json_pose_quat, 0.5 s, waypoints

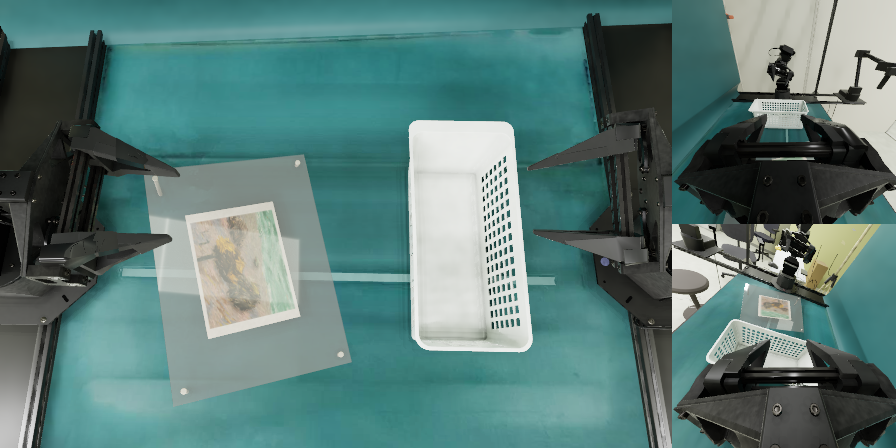R 13 -198 245, 1 93 -37, 94 12 33, 56. L -5 183 283, -2 -100 -1, -100 2 5, 56. Camera -137 11 692, 27 1 -96, 0 -100 -1
{"right": {"position": [0.013, -0.198, 0.245], "rotation": [0.316, -0.476, -0.677, -0.464], "gripper": 0.056}, "left": {"position": [-0.005, 0.183, 0.283], "rotation": [0.512, 0.511, -0.496, 0.480], "gripper": 0.056}}

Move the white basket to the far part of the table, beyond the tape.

{"right": {"position": [0.017, -0.211, 0.199], "rotation": [0.237, -0.337, -0.864, -0.291]}}
